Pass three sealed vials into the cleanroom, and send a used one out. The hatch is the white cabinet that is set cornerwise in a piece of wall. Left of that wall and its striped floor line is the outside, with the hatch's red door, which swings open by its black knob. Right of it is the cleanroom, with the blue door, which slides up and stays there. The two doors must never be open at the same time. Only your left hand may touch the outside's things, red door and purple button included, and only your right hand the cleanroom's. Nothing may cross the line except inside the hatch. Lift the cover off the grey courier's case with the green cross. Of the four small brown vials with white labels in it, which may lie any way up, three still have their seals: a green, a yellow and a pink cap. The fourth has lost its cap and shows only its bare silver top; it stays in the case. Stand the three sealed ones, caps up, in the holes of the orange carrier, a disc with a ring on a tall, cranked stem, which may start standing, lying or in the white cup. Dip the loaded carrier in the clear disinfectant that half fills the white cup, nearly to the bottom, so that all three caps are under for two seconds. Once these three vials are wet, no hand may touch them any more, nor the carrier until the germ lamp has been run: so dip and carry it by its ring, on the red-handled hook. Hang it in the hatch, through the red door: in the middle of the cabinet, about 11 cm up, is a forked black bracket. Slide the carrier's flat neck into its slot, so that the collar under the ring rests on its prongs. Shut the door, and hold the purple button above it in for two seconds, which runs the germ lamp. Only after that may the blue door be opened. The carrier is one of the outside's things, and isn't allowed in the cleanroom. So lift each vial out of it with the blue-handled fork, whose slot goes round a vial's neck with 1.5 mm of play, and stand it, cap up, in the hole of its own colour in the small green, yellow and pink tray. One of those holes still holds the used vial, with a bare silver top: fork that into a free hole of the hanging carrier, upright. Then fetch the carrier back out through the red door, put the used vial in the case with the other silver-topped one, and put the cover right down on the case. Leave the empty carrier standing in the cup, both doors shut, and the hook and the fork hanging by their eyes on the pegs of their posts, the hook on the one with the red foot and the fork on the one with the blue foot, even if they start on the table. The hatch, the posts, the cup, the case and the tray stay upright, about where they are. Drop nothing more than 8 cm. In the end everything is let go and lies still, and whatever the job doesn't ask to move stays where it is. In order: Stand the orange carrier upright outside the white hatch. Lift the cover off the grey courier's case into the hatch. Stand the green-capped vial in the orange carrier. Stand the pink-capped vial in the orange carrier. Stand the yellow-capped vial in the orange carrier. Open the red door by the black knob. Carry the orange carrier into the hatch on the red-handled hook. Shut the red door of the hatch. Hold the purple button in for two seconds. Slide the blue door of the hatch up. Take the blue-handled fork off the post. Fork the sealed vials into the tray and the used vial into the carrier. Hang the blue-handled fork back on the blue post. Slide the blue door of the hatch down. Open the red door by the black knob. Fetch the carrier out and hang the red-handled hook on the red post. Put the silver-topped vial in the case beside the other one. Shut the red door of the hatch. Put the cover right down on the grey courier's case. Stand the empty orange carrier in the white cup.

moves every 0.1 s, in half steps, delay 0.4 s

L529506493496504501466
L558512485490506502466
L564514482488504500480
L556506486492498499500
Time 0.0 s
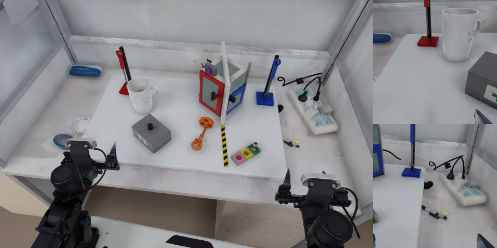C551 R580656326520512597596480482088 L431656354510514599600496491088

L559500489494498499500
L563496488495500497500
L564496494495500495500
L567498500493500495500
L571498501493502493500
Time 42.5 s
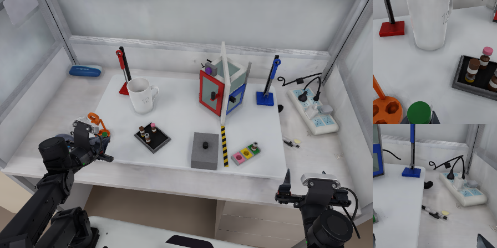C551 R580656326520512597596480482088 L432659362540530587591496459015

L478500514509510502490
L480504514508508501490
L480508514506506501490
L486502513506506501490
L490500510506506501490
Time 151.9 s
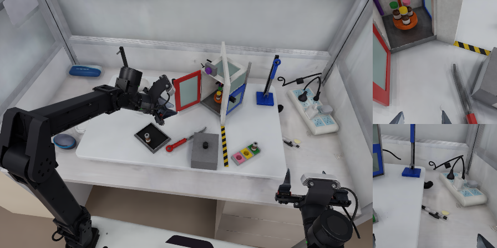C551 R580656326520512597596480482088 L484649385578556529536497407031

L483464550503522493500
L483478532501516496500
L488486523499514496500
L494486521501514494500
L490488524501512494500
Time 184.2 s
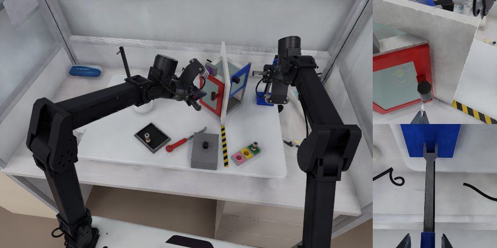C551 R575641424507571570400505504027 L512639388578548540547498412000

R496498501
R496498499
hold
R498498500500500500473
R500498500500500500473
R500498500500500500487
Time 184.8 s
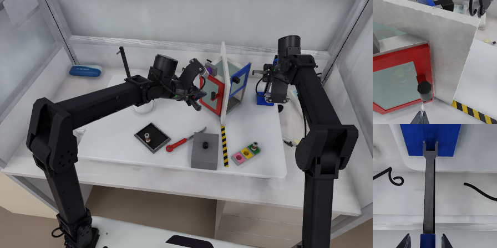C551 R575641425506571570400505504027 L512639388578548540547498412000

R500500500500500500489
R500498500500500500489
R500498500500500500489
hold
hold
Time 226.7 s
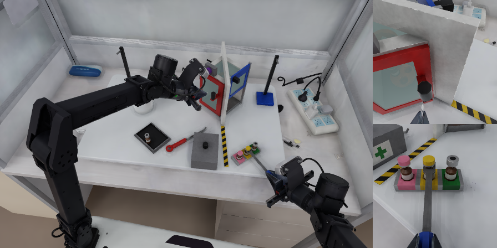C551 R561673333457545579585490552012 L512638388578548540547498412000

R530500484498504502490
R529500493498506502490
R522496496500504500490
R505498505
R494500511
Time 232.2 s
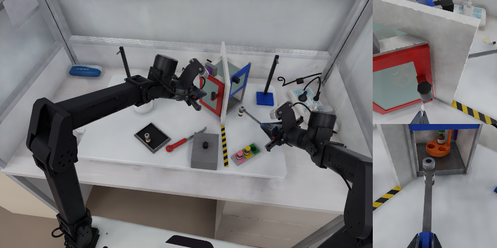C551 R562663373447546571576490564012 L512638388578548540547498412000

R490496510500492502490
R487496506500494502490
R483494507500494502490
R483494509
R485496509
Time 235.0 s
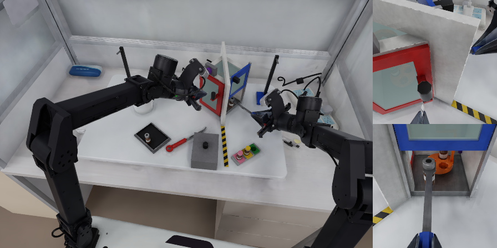C551 R557663385441545567571490570012 L512638388578548540547498412000

R488512523
R491510520
R491510520
R489512518
R491510516
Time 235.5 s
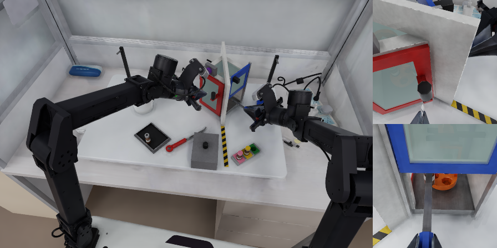C551 R551661391439544566570490571012 L512638388578548540547498412000

R494510513
R494512513
R495514515
R493514516
R498512511
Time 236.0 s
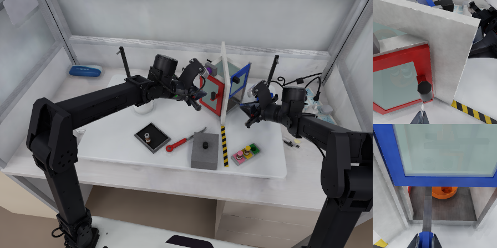C551 R547661394439544566570490571012 L512638388578548540547498412000

R501510506
R503508506
R503508506
R503508504
R500504502
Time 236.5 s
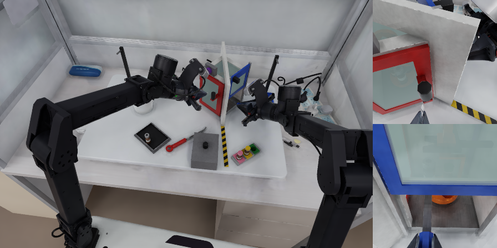C551 R546662396439545566570490571012 L512638388578548540547498412000

hold
hold
hold
R500504500
R500506500
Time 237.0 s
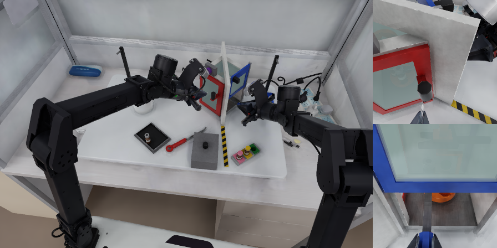C551 R546663397441545567571490570012 L512638388578548540547498412000

R500504500
R500504500
R500508498
R500512498
R500514498
R500516498
R500510498
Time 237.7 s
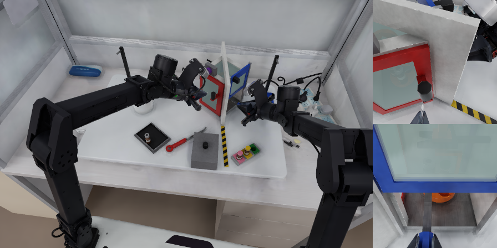C551 R546663397441545567571490570012 L512638388578548540547498412000

R499506496
R499504496
R500504498
R500504498
hold
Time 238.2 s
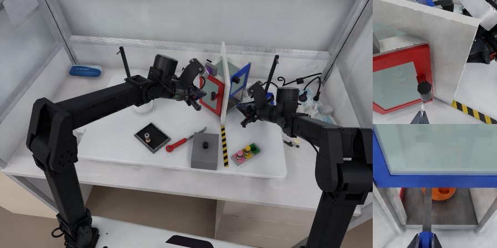C551 R546665397441545567571490570012 L512638388578548540547498412000

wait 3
R500504500
R500508500
R500512500
R500512500
R500506500
hold
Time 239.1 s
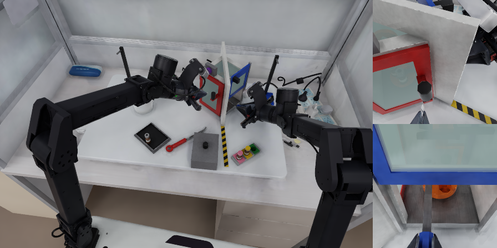C551 R546666397441545567571490570012 L512638388578548540547498412000

hold
hold
R505502493
R508502488
R510500486
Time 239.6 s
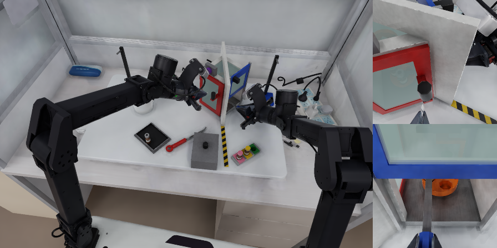C551 R546667397441545567571490570012 L512638388578548540547498412000

R509498484
R518496474
R524494467
R529492470
R529492478
R523494484
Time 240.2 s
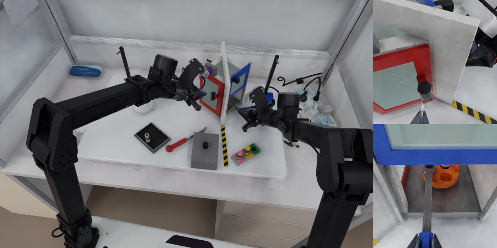C551 R548669393442546567572491569012 L512638388578548540547498412000

R517494493
R509494502
R507492507
R510496508
R509500506
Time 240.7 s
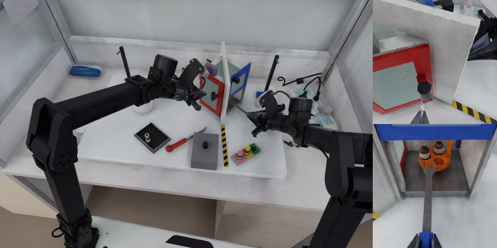C551 R556669389442546567572490569012 L512638388578548540547498412000

R508498509
R505498505
hold
R497500496
R497498496
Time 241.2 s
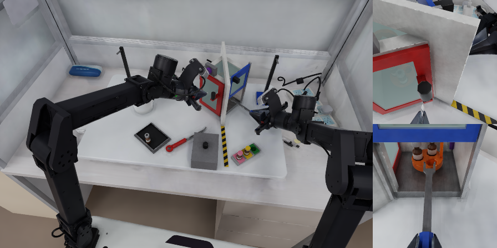C551 R558668392442546568572490569012 L512638388578548540547498412000

R497498496
hold
hold
hold
R490498510
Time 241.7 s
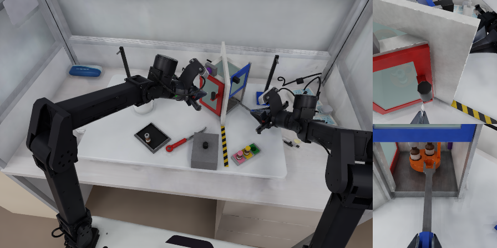C551 R558668392441545567571490569012 L512638388578548540547498412000

R481498520
R484500515
R488504514
R491502518
R489502518
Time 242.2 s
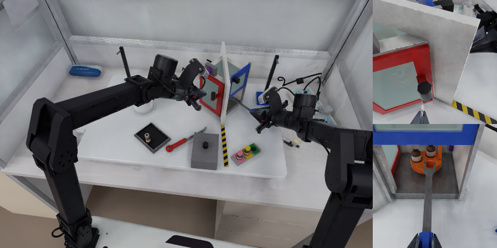C551 R556667394440545566570490571012 L512638388578548540547498412000

R492502512
R496502511
R494502513
R492502514
R492502514
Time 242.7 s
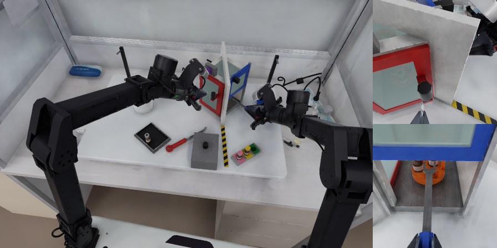C551 R553667396439545566570490571012 L512638388578548540547498412000

R494502511
R499502506
R501504504
R503502504
R503502504
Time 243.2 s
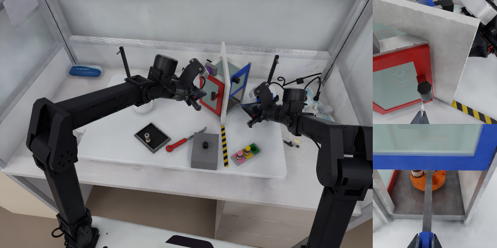C551 R551667399440545566570490571012 L512638388578548540547498412000

R503502504
R503502504
hold
hold
hold
R497500507
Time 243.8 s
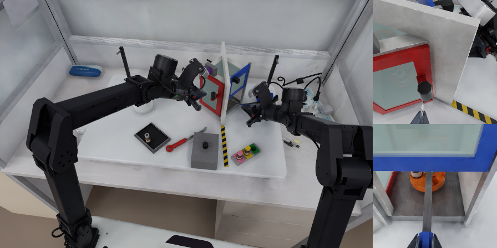C551 R551668399440545566570490570012 L512638388578548540547498412000

R494500511500502498490
R492498512
R490498510
R491502508
R491504508
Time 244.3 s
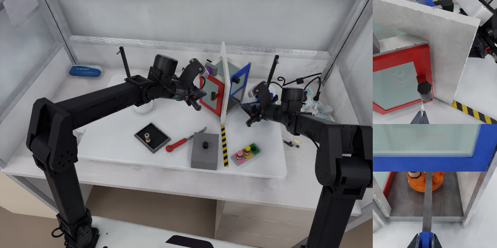C551 R551668400441546567571490570012 L512638388578548540547498412000

R492502510
R492502510
R495502505
hold
hold
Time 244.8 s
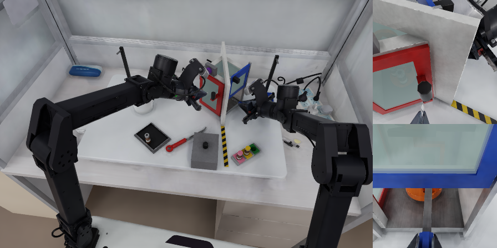C551 R549667403442546567571489569012 L512638388578548540547498412000

hold
R500488498
R502476498
R502466498
R502458498
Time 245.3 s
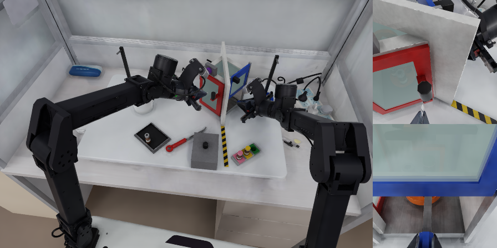C551 R548668404442546567571490569012 L512638388578548540547498412000

R500470498
R500482500
R500490500
R500490500
R500490500
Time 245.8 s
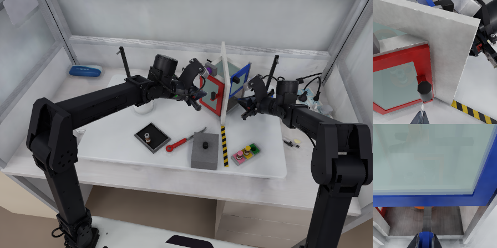C551 R548663403442547566571490569012 L512638388578548540547498412000

R500490500
R500490500
R500492500
R500494500
hold
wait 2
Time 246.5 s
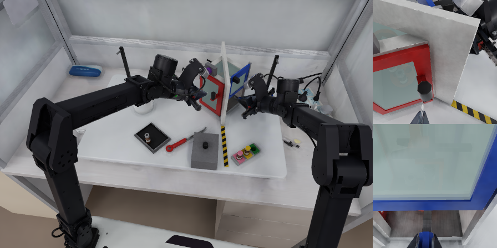C551 R548663403442547567571490569012 L512638388578548540547498412000

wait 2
R505502493
R510504486
R512506477
R511506474
R513504473
R517502472
R519502470
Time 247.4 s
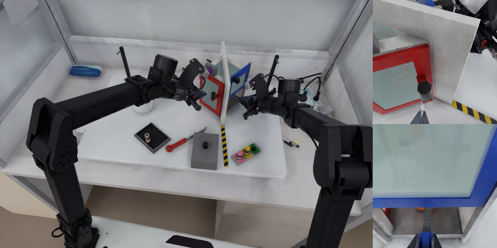C551 R549662402442547567572490569012 L512638388578548540547498412000

R523502469
R530504462
R538508452
R543508447
R543510447
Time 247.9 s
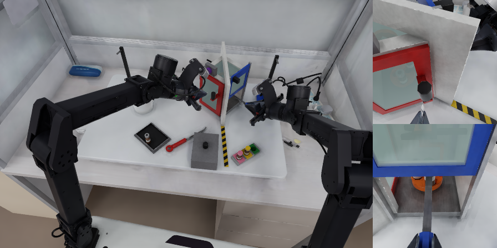C551 R554662395443547567572490568012 L512638388578548540547498412000

R531510437500500502490
R519510427498502502490
R504504424500506502490
R500504425502510502490
R498506447500508500490
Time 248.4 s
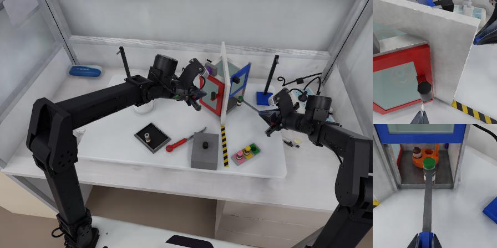C551 R566663382444547569574490567012 L512638388578548540547498412000

R503508451500510500490
R503510438498514500490
R501510449498510500490
R503510451498512500490
R505512436498514500490
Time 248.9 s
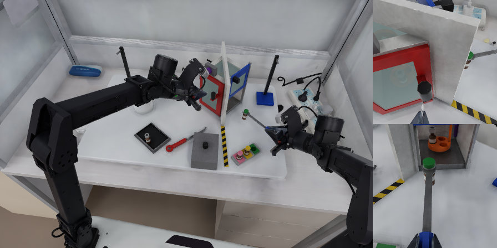C551 R566663367447545572577490563012 L512638388578548540547498412000

R503512449498510500490
R503512451498510500490
R504514442496512501490
R502514447496512501490
R502516457494510501490
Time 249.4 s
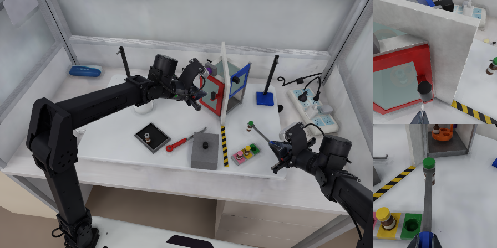C551 R566663353454545576582489556012 L512638388578548540547498412000

R501518463494508501490
R502518467494508501490
R501518471494508501490
R502518477494506503490
R501516486494504503490
